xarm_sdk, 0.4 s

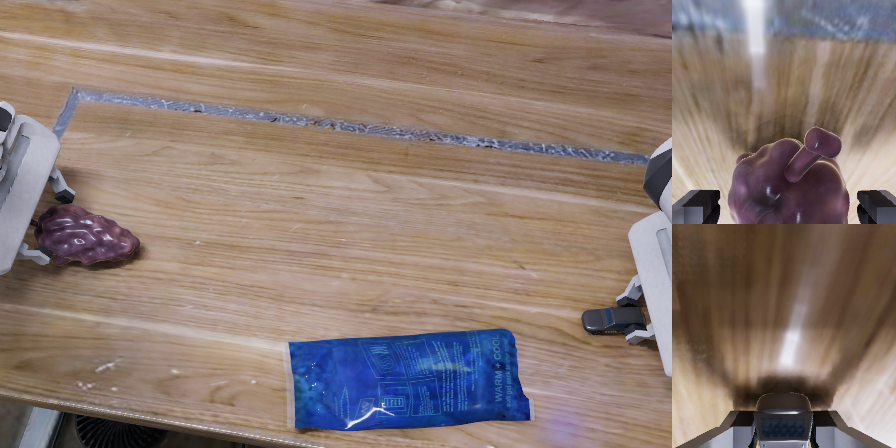R 512 -280 17, -10 50 -86, -98 -19 0, 29. L 507 429 48, 3 -58 -81, 100 4 1, 76. Camera -14 -14 884, 57 10 -82, 17 -99 0
right.set_servo_cartesian([512.0, -279.5, 17.3, 179.9, 30.5, -79.2])
right.set_gripper_position(311)
left.set_servo_cartesian([506.8, 428.9, 48.0, 179.6, 35.4, 92.0])
left.set_gripper_position(830)

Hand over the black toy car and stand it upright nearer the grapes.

right.set_servo_cartesian([515.9, -248.0, 104.6, 180.0, 30.3, -80.4])
right.set_gripper_position(0)
left.set_servo_cartesian([507.6, 425.1, 123.8, 179.7, 35.4, 92.8])
left.set_gripper_position(850)
